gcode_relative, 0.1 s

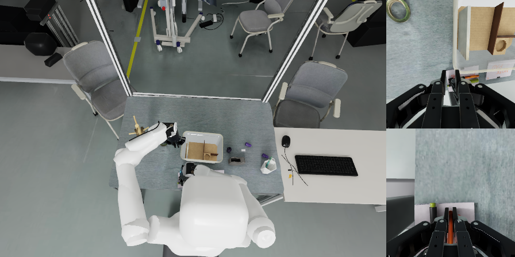R 305 86 25, 0 28 -96, 100 -1 0, 9. L 453 108 213, -6 -15 -99, -8 -98 16, 17. Camera -19 35 1291, 48 -2 -88, 0 -100 2

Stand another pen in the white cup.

T1 G91 G1 X-0.5 Y0.5 Z12.2 A0.1 B0.1 C0.0 S0.0
T2 G91 G1 X0.0 Y0.0 Z0.0 A0.0 B0.0 C0.0 S17.3
